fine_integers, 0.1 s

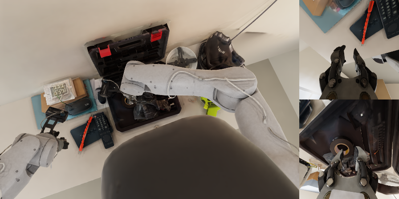R 435 4 61, 6 11 -99, 87 -48 0, 32. L 334 319 131, 20 6 -98, -53 -83 -15, 23. Camera 170 12 1007, 23 -8 -97, -33 -94 0
43470,404,6111,-26470,-15599,-1740,3151,33374,31889,13137,-28927,8664,-2618,2268

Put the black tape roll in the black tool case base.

42440,-280,11642,-26412,-15598,-1923,3364,33383,31885,13143,-28927,8673,-2627,2238
